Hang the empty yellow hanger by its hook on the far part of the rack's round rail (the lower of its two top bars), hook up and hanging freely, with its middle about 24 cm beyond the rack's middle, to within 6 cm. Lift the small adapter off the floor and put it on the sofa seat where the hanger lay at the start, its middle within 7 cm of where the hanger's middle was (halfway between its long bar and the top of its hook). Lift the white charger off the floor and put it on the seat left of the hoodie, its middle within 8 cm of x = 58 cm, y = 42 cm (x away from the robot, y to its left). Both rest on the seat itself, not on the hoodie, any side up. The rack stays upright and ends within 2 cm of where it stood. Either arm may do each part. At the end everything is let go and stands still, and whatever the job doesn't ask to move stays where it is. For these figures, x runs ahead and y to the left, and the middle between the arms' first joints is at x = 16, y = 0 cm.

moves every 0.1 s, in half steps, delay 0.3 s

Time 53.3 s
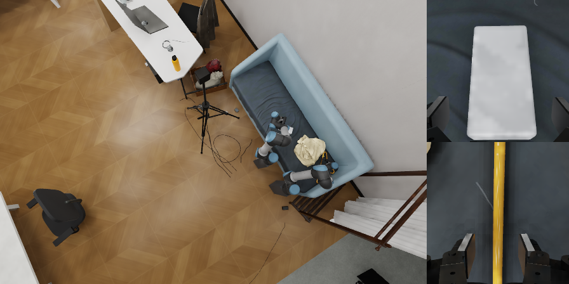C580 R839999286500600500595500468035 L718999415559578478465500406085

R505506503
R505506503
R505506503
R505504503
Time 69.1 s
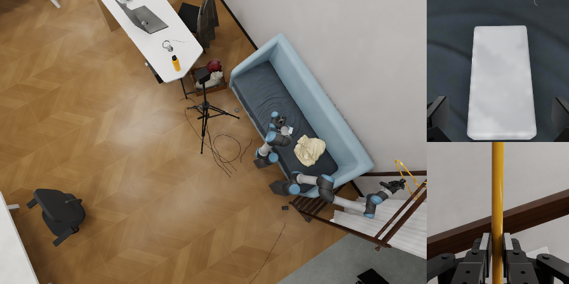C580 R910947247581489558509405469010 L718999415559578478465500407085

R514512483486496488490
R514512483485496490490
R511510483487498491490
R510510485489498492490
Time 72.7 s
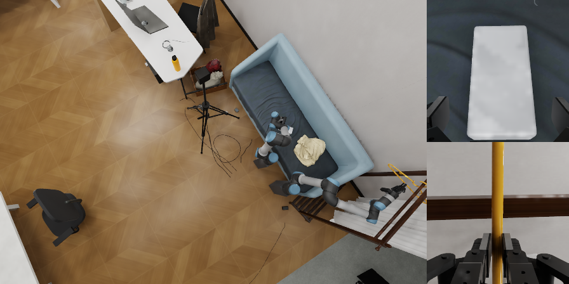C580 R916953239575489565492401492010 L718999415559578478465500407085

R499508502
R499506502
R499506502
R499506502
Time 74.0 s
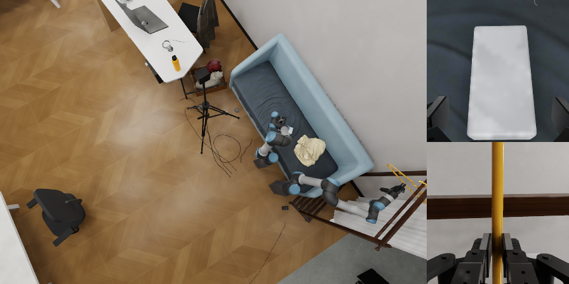C580 R916955239575489565492401492010 L718999415559578478465500407085

R500500500500500500540
R500500500500500500540
R500500500500500500535
R500500500500500500531
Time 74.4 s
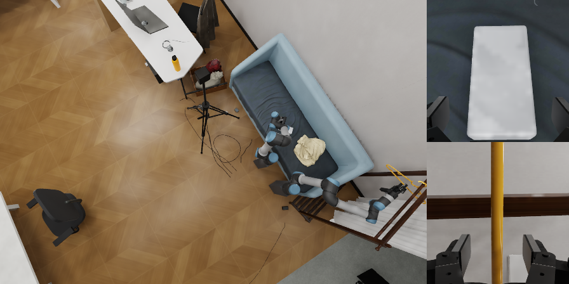C580 R916955239575489565492401492047 L718999415559578478465500407085

R500500500500500500520
R500500500500500500506
hold
hold
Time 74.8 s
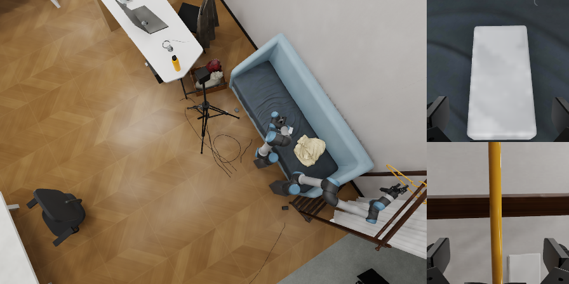C580 R916955239575489565492401492082 L718999415559578478465500407085

hold
hold
hold
hold
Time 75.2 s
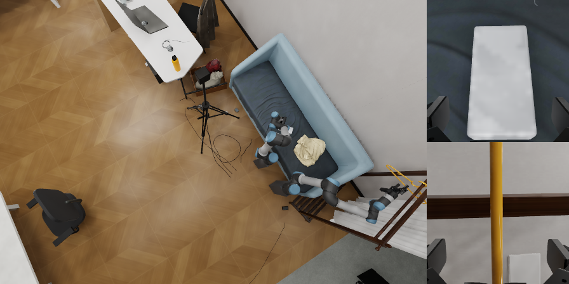C580 R916955239575489565492401492085 L718999415559578478465500407085

hold
hold
hold
hold
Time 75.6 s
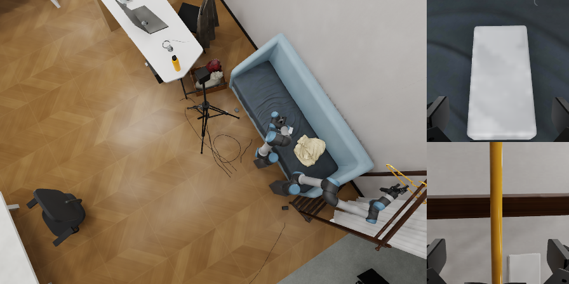C580 R916955239575489565492401492085 L718999415559578478465500407085

hold
hold
hold
hold
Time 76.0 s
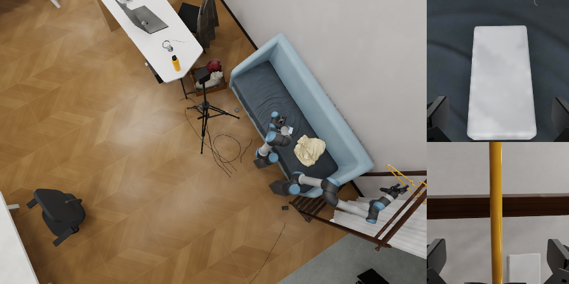C580 R916955239575489565492401492085 L718999415559578478465500407085

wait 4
R499500497
R495498488503506504500
R488498475504512509500
R479498459506518515500
R467502441508526523500
R452512426510534528500
R435528412510542535500
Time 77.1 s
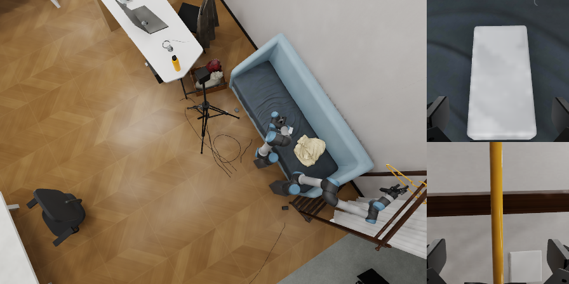C580 R916955237577489563493401492085 L718999415559578478465500407085

R414552403512548541500
R395584397512552548500
R370618396511556554500
R347658400510558560500
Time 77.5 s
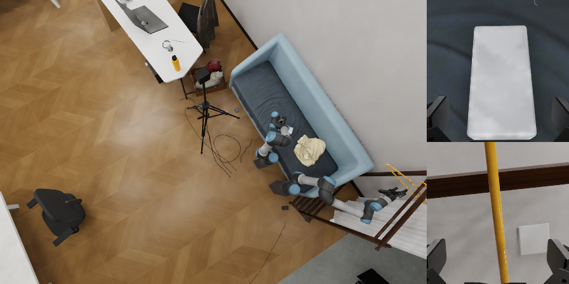C580 R911956229585496552503401488085 L718999415559578478465500407085

R323698407508558564500
R354666433506544551500
R338694443505542553500
R320726454505542557500
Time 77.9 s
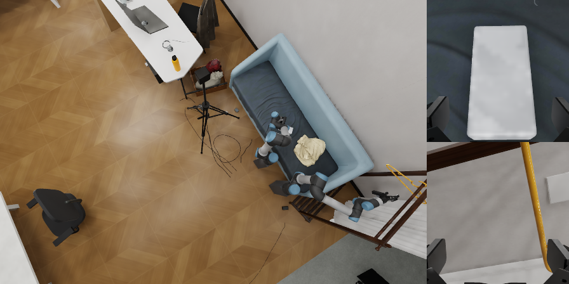C580 R898969216594514532521404480085 L718999415559578478465500407085

R354684467504532546500
R327722474505534553500
R372666484503524540500
R344706489504528548500
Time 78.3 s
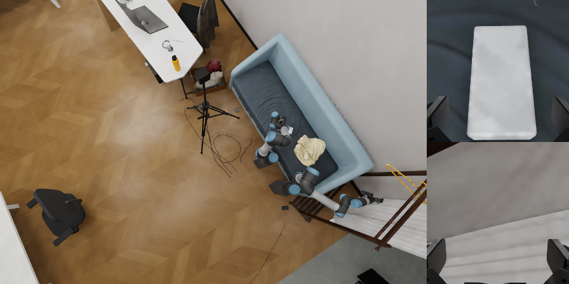C580 R879992208592535515538412472085 L718999415559578478465500407085

R318744498504528555500
R349704501503524545500
R328734510504524550500
R373674510503516536500
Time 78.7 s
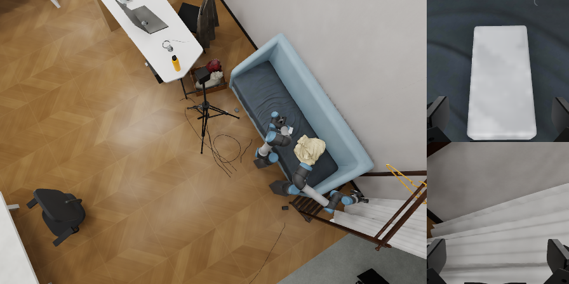C580 R861999205585552505551421465085 L718999415559578478465500407085

R353700518505518541500
R341722524504516546500
R369680522504514539500
R362694527505512541500
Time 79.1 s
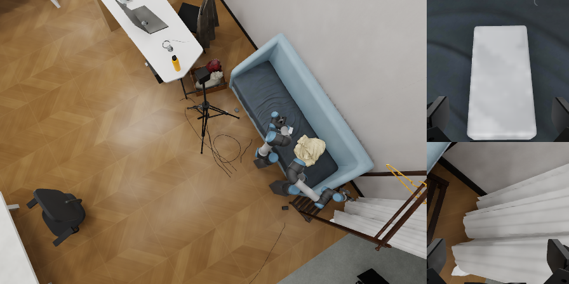C580 R842999206573568498561433458085 L718999415559578478465500407085

R365690531506512540500
R368684532505510537500
R382664531505508532500
R411626524504506525500
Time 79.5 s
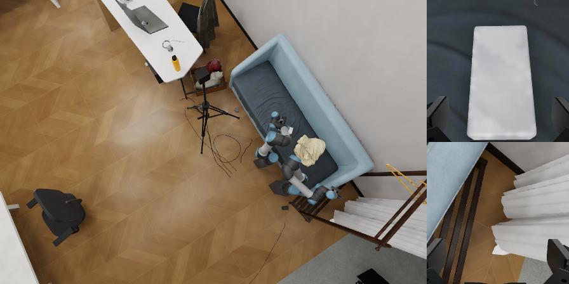C580 R825999208560580495569445453085 L718999415559578478465500407085

R440584517502504517500
R465550510501502510500
R481528506
R489516503
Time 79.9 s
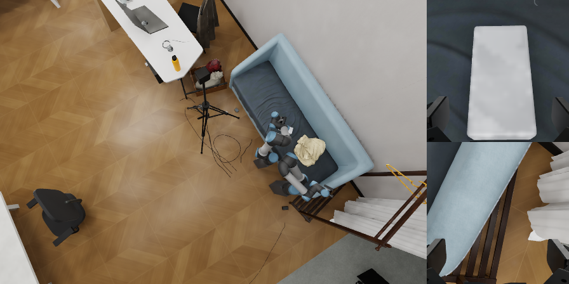C580 R811999212549587495574456449085 L718999415559578478465500407085

R495508502
R496506503
R497504501
R497504501
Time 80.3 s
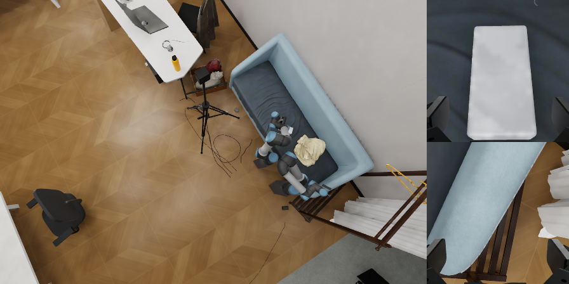C580 R808999212546589495575458449085 L718999415559578478465500407085

R497504501
R497502501
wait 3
R498508492501502503500
R498524467502506508500
R496548429506510515500
R487576386513516523500
R472606348519520528500
R449634319527524533500
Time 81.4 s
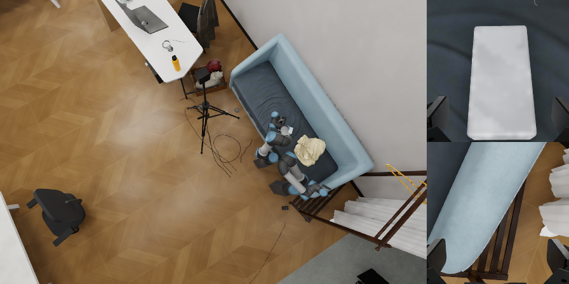C580 R808999211545589495575459448085 L718999415559578478465500407085

R421656304536528534500
R429626347529522525500
R406636352536524522500
R386644367540524518500
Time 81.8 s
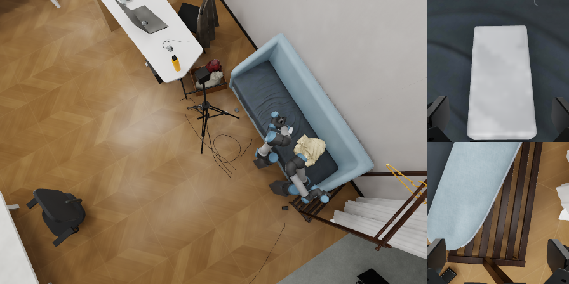C580 R805999195534594498575471440085 L718999415559578478465500407085

R363656375546526512500
R350662390549528506500
R350654415550528500500
R363638443546526496500
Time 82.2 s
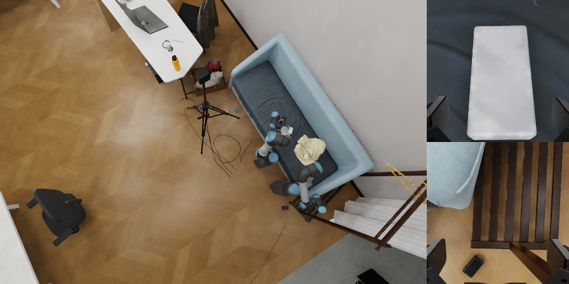C580 R794999175525596509570489429085 L718999415559578478465500407085

R385612464538522493500
R415582481527516492500
R446554491517510494500
R470532497509506496500
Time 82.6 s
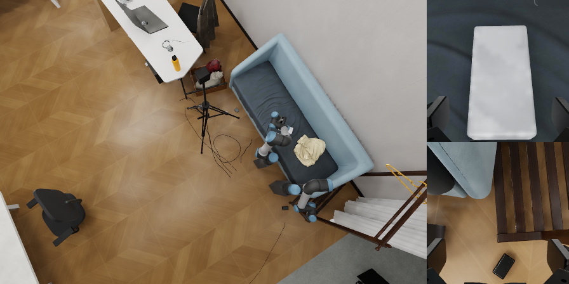C580 R777999163525593526561505421085 L718999415559578478465500407085

R484516500505502498500
R493508501
R497504501
hold
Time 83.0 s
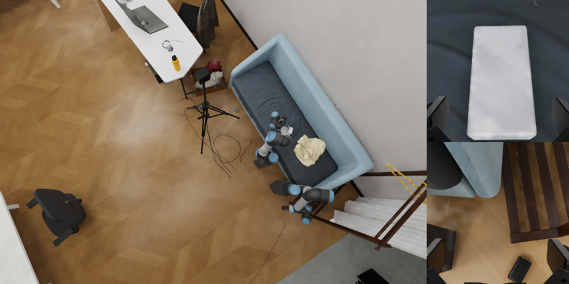C580 R769999162529590532557511419085 L718999415559578478465500407085

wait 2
R498504495
R495510484501502498500
R492520468501506498500
R485532448500508496500
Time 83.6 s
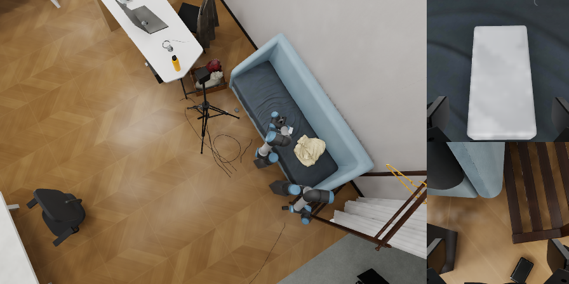C580 R768999162529590533557511419085 L718999415559578478465500407085

R479548429500512496500
R470568413501516494500
R464588400499518493500
R455610391500522491500
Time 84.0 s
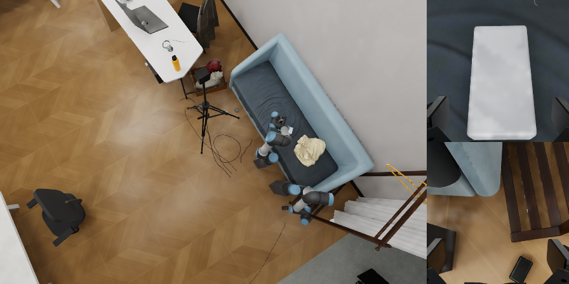C580 R767999159530589533556512418085 L718999415559578478465500407085

R448634387500524491500
R443656389501526489500
R436680396501528489500
R434700409501530489500
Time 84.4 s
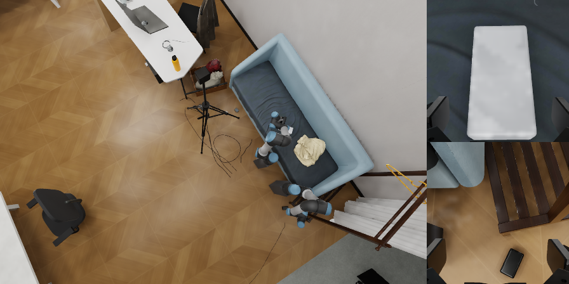C580 R763999148535588531550511414085 L718999415559578478465500407085

R435718428500530488500
R438730447500530488500
R446738470500530488500
R454742493500530488500
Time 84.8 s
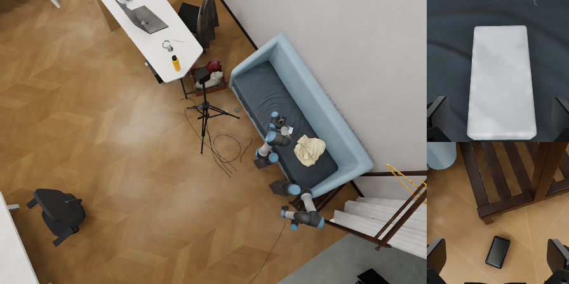C580 R756999135542586528541509409085 L718999415559578478465500407085

R465740513500530488500
R477732533500530488500
R492720548499528490500
R501702560499526490500
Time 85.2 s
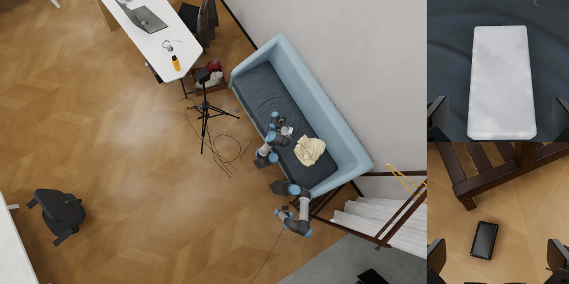C580 R749999130549584522530508405085 L718999415559578478465500407085

R512682566499524490500
R518656567498520492500
R523630563499518493500
R523602554498514495500
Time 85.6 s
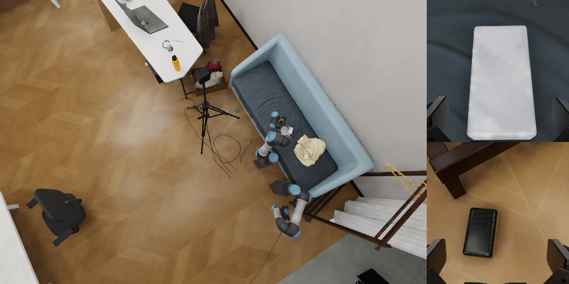C580 R747999135555582516519507402085 L718999415559578478465500407085

R519572540499510497500
R513546526499506497500
R508526514
R503512506
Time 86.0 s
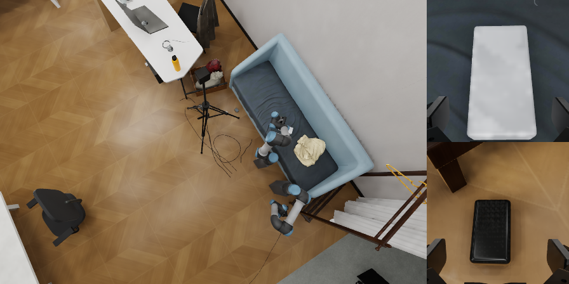C580 R749999143559580511511506401085 L718999415559578478465500407085

R502506501
hold
hold
hold
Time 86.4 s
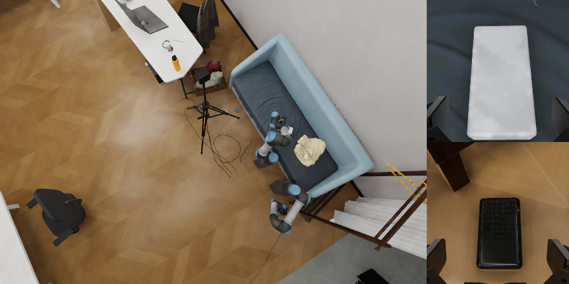C580 R750999145559580510510506401085 L718999415559578478465500407085

hold
R504506497
R508512498
R514516499
R516520500500502500500
R518522501
R521522500
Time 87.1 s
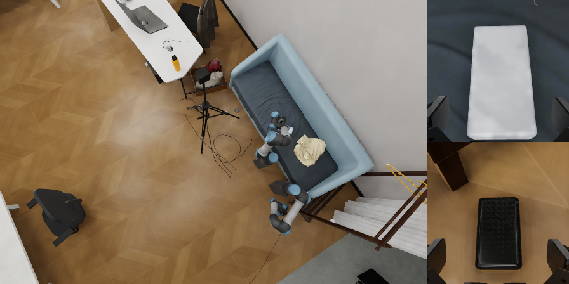C580 R751999145560580510509505401085 L718999415559578478465500407085

R521522500
R521522500
R516518500
R513518501
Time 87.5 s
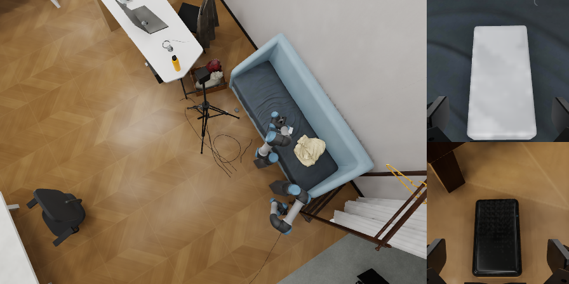C580 R753999145560580509509505401085 L718999415559578478465500407085

R513516501
R511516501
R511514501
R511514501
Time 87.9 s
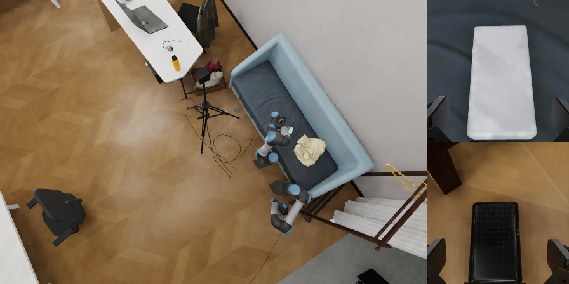C580 R755999145560580509508505401085 L718999415559578478465500407085

R511512501
R508512502
R508510502
R506510501
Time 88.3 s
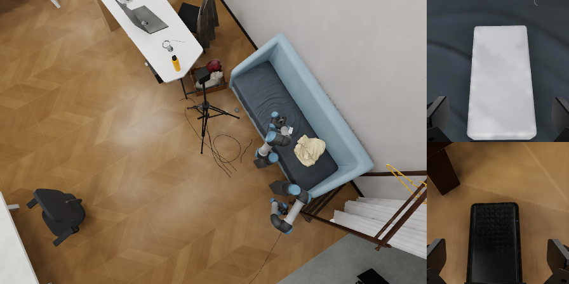C580 R756999145560580509508505401085 L718999415559578478465500407085

R506508501
R506508501
R506508501
R506508501
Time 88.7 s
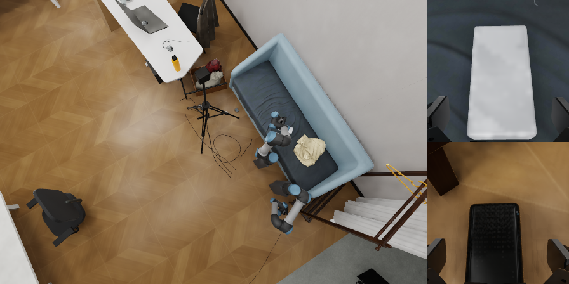C580 R757999145560580509508505401085 L718999415559578478465500407085

R506508501498500499495
R506506501498500499495
R506506501500500500495
R506506501
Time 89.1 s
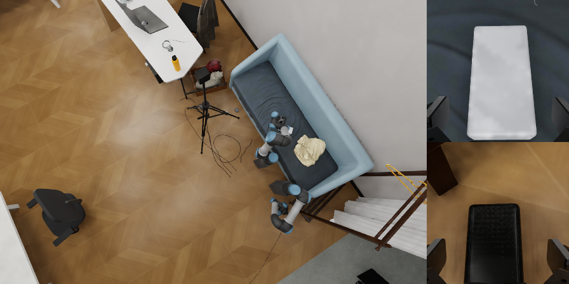C580 R757999145560580509508505401085 L718999415559578478465500407085

R504506500
R504508500
R504506502
R504504502
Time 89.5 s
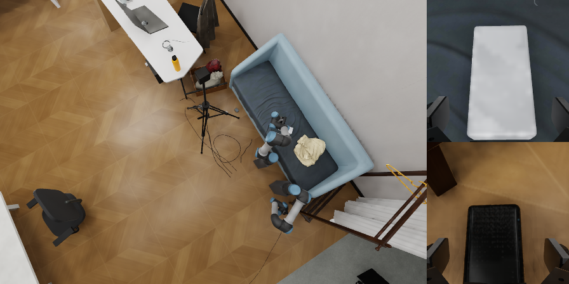C580 R758999145560580509508505400080 L718999415559578478465500407085

R504502502
hold
hold
hold
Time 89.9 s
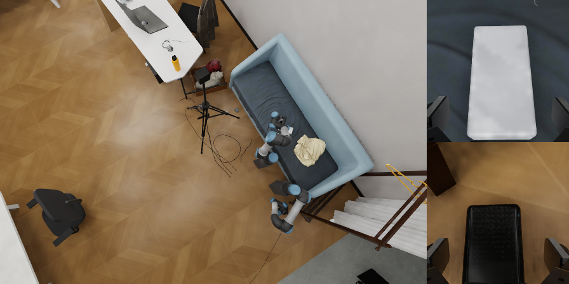C580 R758999145560580509508505400080 L718999415559578478465500407085

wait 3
R500500500500500500460
R500500500500500500460
R498500499500500500460
hold
R498500499500500500460
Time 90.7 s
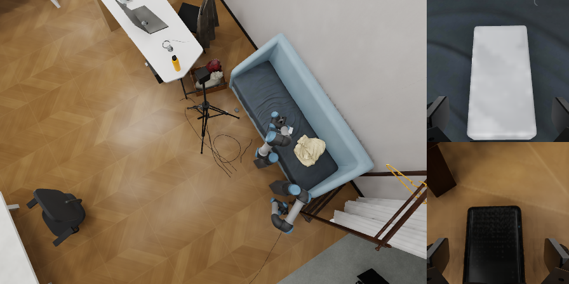C580 R759999145560580509508505401080 L718999415559578478465500407085

R500500500500500500464
R497498501500500500473
R497498501500500500473
R497498501500500500473
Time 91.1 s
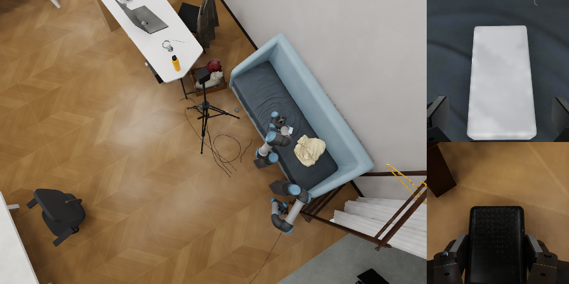C580 R759999145560580509508505400047 L718999415559578478465500407085

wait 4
R499474497
R499452493
R480416473501500503490
R461388455502500505490
R440366442504500509490
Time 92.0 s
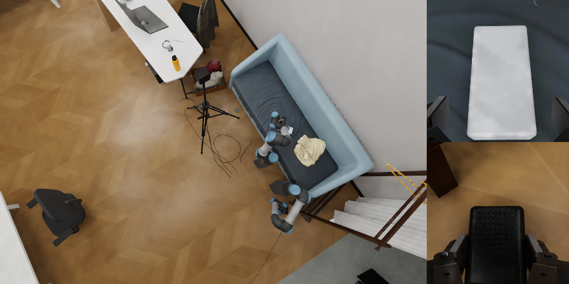C580 R759999146560580509508506401047 L718999415559578478465500407085

R426352434507500513490
R440384447506500510490
R448398458506500510490
R457410467507500508490
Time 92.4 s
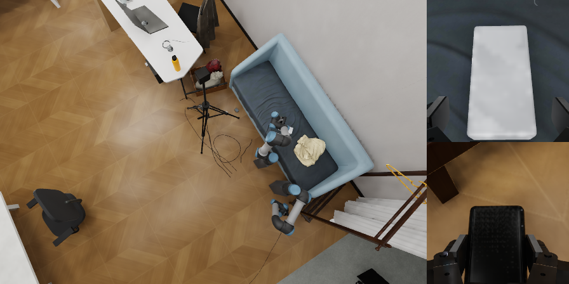C580 R755999142558581510509507401047 L718999415559578478465500407085

R470436476503500506490
R479456484
R490474490
R494486494
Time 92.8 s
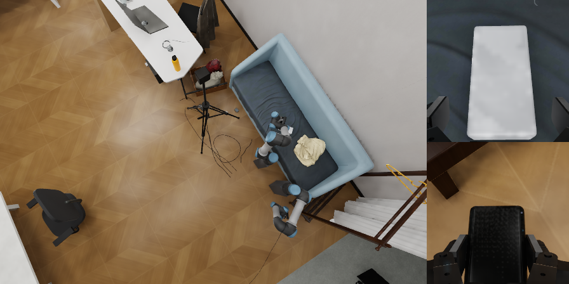C580 R748999136555583513508510401047 L718999415559578478465500407085

R497492496
R497496496
R498498495
R498498495
